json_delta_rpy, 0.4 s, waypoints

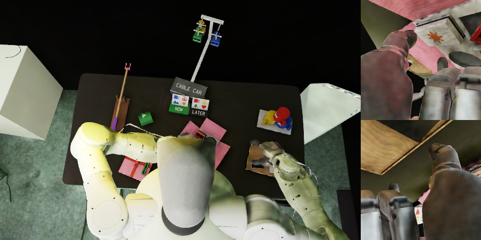R 306 -321 44, 5 38 -92, -100 10 -1, 66, tips -40 -58 204, -37 -134 204, -15 -76 100, 4 -80 92, 22 -87 79. L 296 -64 52, -28 -43 -86, 86 -51 -2, 45, tips -38 78 197, -36 132 197, -12 79 98, 5 80 91, 25 86 80. Camera 5 4 1310, 34 2 -94, 4 -100 -1

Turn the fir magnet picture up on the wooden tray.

{"right": {"position": {"x": -48.8, "y": -24.8, "z": -4.8}, "rotation": {"roll": -7.1, "pitch": 1.5, "yaw": 0.9}, "grip": 0.73, "thumb": {"thumb_x": 0.1, "thumb_y": -0.3, "thumb_z": 0.0}, "index": {"index_x": 0.1, "index_y": 0.3, "index_z": 0.0}}, "left": {"position": {"x": -0.2, "y": -0.2, "z": -0.1}, "rotation": {"roll": 0.0, "pitch": 0.0, "yaw": -0.1}, "grip": 0.49, "thumb": {"thumb_x": 0.1, "thumb_y": 0.3, "thumb_z": -0.1}, "index": {"index_x": 0.1, "index_y": -0.4, "index_z": -0.1}}}
